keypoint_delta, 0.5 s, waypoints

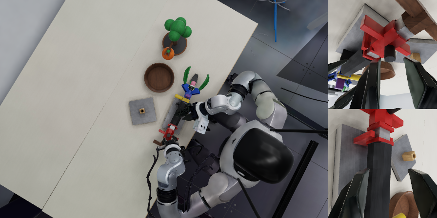R 72 982 4, -72 65 -26, -70 -65 30, 45. L 22 966 -79, -13 89 43, -96 0 -29, 23. Camera 1083, 0 100 4, 100 0 0

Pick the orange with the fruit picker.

R511515497483494520496493517 L502489495497501500506501503
